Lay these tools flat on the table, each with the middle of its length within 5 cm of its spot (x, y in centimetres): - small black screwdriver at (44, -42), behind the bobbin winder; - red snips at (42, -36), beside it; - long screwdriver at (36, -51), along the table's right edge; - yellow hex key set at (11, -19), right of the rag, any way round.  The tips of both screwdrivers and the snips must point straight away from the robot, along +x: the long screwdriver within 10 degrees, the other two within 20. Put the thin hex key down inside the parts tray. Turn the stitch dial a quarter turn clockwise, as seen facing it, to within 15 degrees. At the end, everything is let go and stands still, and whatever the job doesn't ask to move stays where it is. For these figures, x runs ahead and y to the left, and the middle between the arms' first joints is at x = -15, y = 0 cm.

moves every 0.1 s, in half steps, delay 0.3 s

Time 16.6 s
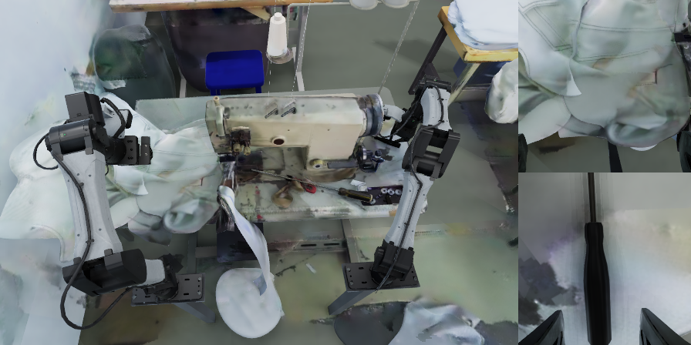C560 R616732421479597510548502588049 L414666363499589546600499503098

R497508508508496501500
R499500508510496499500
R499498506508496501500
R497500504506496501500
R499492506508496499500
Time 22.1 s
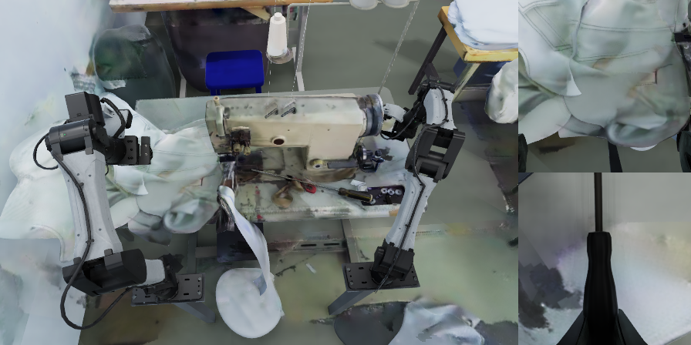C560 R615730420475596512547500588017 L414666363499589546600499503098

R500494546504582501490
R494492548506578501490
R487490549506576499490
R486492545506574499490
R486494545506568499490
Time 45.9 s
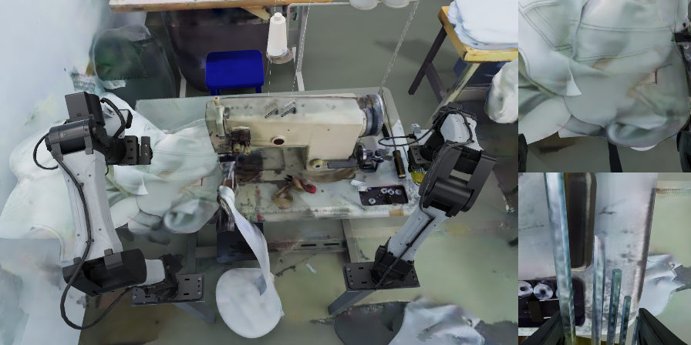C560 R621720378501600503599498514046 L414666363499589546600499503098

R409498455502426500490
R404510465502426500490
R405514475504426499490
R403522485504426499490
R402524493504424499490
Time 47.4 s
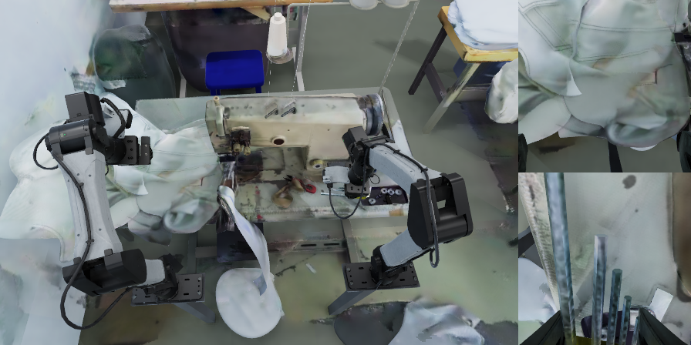C560 R564728363499600503500497600046 L414666363499589546600499503098

R460528525502476500490
R477534517502486502490
R494534503500492500490
R501536494
R501532490
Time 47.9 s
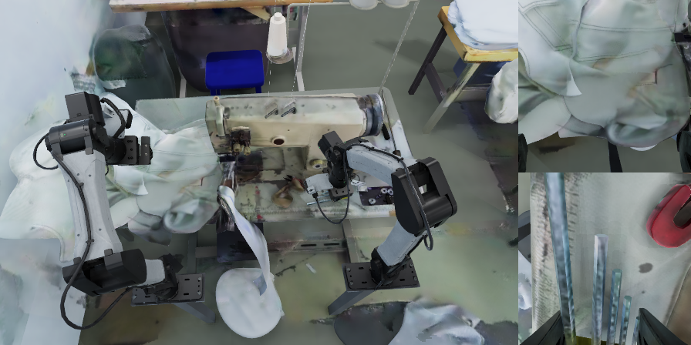C560 R554734365500600501478499597046 L414666363499589546600499503098

R501526490496498499490
R501518492
R501512492
R501512490
R501512490494498499490
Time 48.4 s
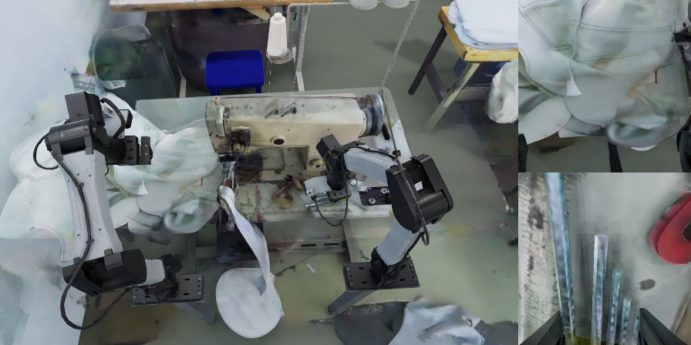C560 R554738365499600502477498597046 L414666363499589546600499503098

R501512490494498499514
R501510490494498499513
R501506492496498499512
R501504494
R501504494
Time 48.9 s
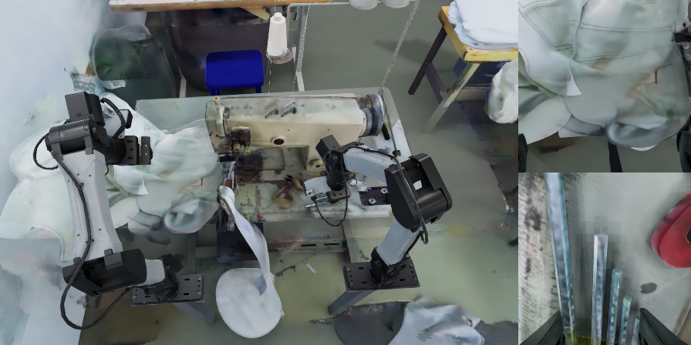C560 R554739365500600501476499597058 L414666363499589546600499503098

R499502494
R499502496
hold
hold
hold
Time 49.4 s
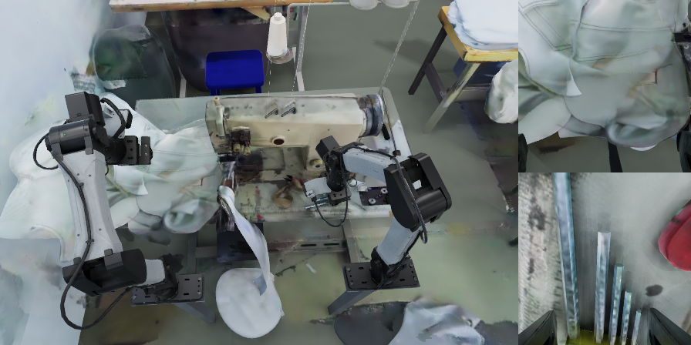C560 R554739365500600500476500597058 L414666363499589546600499503098

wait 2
R503478490496500497500
R506458485494500497500
R500442514508504499500
R489430551525508505500
R479428564549512509500
R475432563567514511500
R472438559581516515500
R469442562587520516500
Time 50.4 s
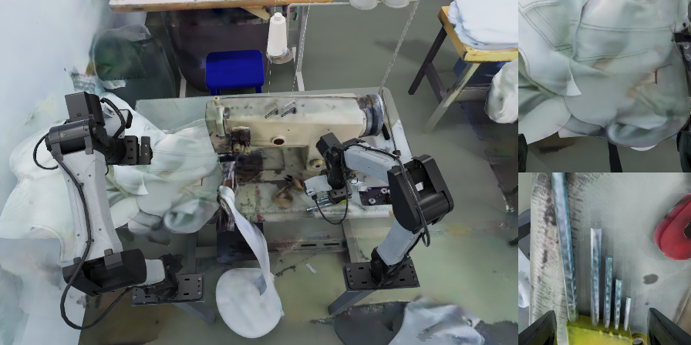C560 R553733366499600504477496597058 L414666363499589546600499503098

R468444574590524518500
R464438586594526523500
R470432587597530525500
R474424585599532528500
R481418578599536528500
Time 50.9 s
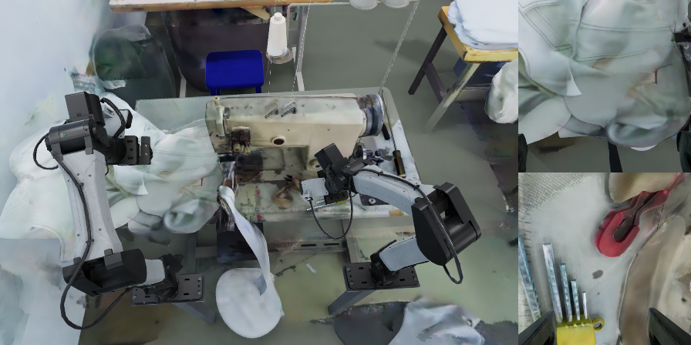C560 R549729369495592540480460590058 L414666363499589546600499503098

R488412571599540530500
R496408562595544529500
R501410553589546530500
R500416542579546529500
R499418534573546528500
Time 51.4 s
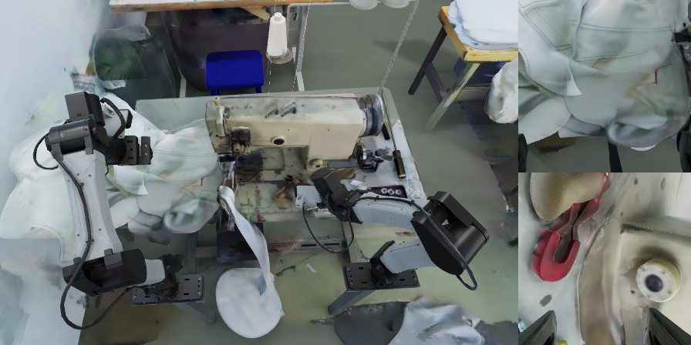C560 R546728375497561579492421561058 L414666363499589546600499503098

R488426533563536529500
R478438529555528530500
R495464536539524523500
R512484542528522516500
R515474538522520515500
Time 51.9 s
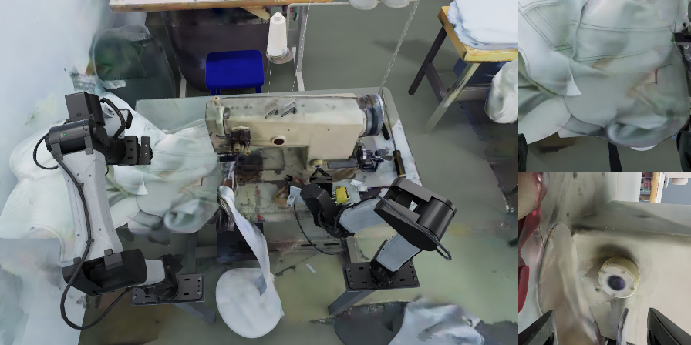C560 R543726378508535593500406535058 L414666363499589546600499503098

R510460534522516517500
R498446526524512519500
R499450522522510519500
R501456520518510517500
R504458519518510515500
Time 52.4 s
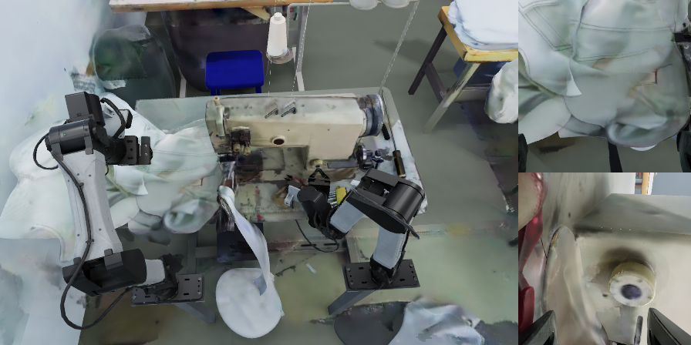C560 R543729381512532594502405532058 L414666363499589546600499503098

R502464516514510514500
R501472510513506512500
R499482506507504507500
R502488502505502505500
R500496500
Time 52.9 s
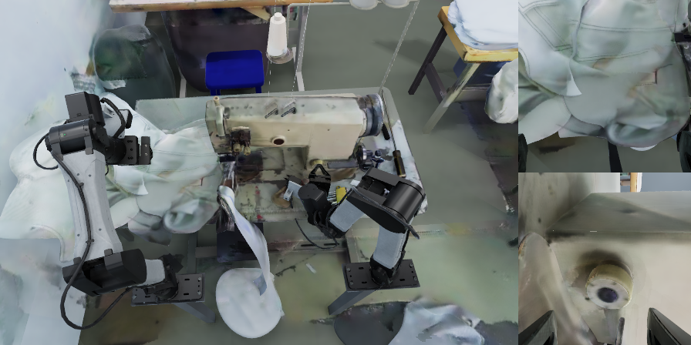C560 R544725383515526595507404525058 L414666363499589546600499503098

R500498500
hold
hold
hold
R500506514498498500494
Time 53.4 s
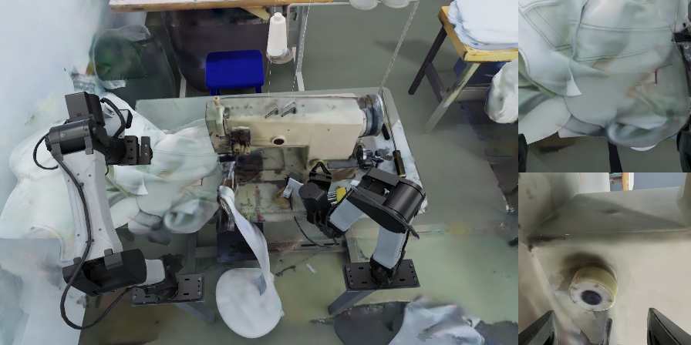C560 R544723384515524596510403523058 L414666363499589546600499503098

R498510526500496500494
R496512532
R490516529498494500500
R489514523498494500500
R491514521498494500500
R496518518496496497500
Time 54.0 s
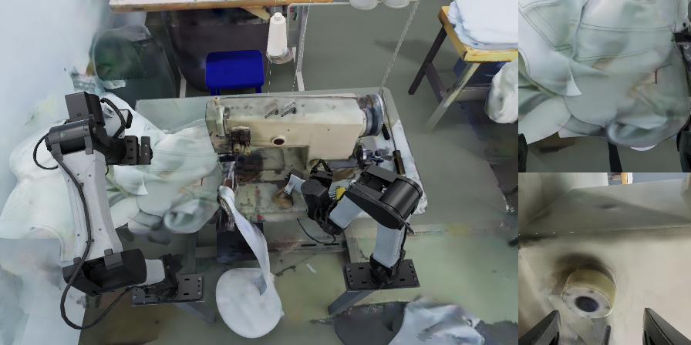C560 R545724387516524596511403522053 L414666363499589546600499503098

R494518513497494495500
R493516509496494497500
R491516507496494497500
R491514507496496497460
R491514505496496497460
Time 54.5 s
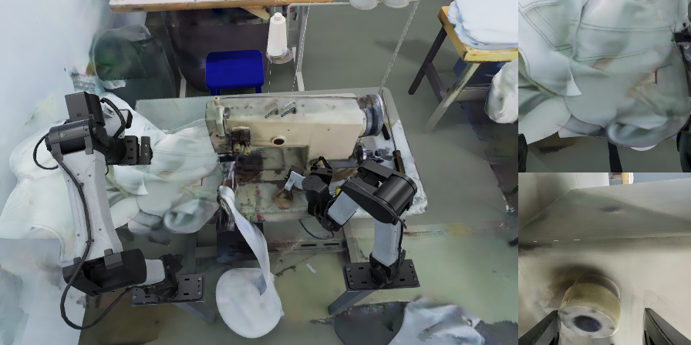C560 R546725390516524596511403522053 L414666363499589546600499503098

R493504505500498500463
R493506505500498500463
R493506505500498500462
R493506507502502514490
R494506511506506531490
